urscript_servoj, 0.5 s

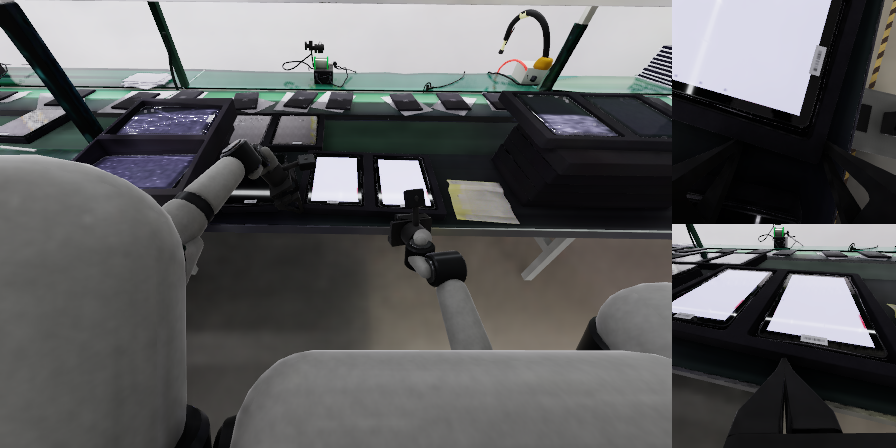R joints 23 8 -11 -129 -4 37 -4, 561 -110 6, 91 18 -37, 19 -98 -1, 0. L joints -35 28 -24 -77 -17 23 -75, 631 169 13, 13 -45 -88, -97 -22 -3, 90. Torso joints 549. Base. Camera 65 61 499, 69 0 -72, 0 -100 1
servoj([0.3964, 0.1358, -0.1890, -2.2529, -0.0755, 0.6417, -0.0659]) # right
rq_move(255) # right
servoj([-0.6063, 0.4868, -0.4113, -1.3387, -0.2912, 0.3980, -1.3021]) # left
rq_move(0) # left
set_torso([0.549])
set_base([0.000, 0.000, 0.0000])

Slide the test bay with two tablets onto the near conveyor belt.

servoj([0.3969, 0.1361, -0.1372, -2.2577, -0.0708, 0.6421, -0.0703]) # right
servoj([-0.5906, 0.4657, -0.4181, -1.3832, -0.2732, 0.4476, -1.2668]) # left
rq_move(2) # left
set_base([0.000, 0.000, 0.0018])
